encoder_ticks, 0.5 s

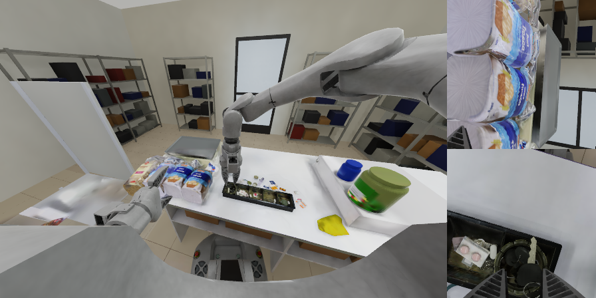R joints 24 -16 -126 -87 6 27 58, 218 -7 81, -1 0 -100, -3 100 0, 31. L joints 153 -18 -12 -163 -97 21 25, 121 251 187, 93 -1 -36, 36 1 93, 119. Base. Camera -227 25 568, 84 0 -54, 0 -100 -1
2323,1869,619,1054,2118,2359,2713,31,3790,1842,1910,188,940,2290,2335,119,0,0,2048

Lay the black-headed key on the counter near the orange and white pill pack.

2326,1893,609,1074,2123,2373,2702,33,3790,1842,1910,188,940,2290,2335,119,0,0,2048
